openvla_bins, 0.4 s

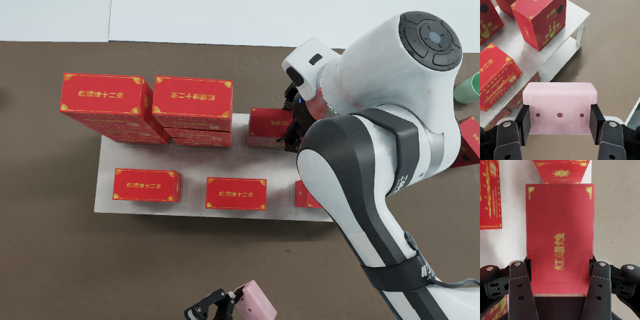R 86 -67 617, -29 14 95, 4 -99 16, 52. L 17 228 475, 47 -25 85, 60 80 -9, 54. Camera 876, 3 -14 -99

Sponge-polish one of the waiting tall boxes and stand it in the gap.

128 129 130 128 128 128 254 127 129 128 128 128 128 41
